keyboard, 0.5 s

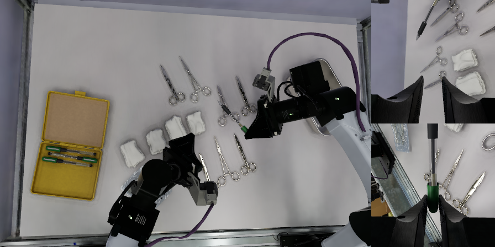R 268 708 51, -75 64 -16, 51 72 46, 15. L 101 670 22, 77 40 50, 3 75 -66, 24. Camera 850, 13 99 10, 99 -13 0

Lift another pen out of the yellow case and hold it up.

R> d54 w15 i3 e4 l6 x15 L> k45 q24 l28
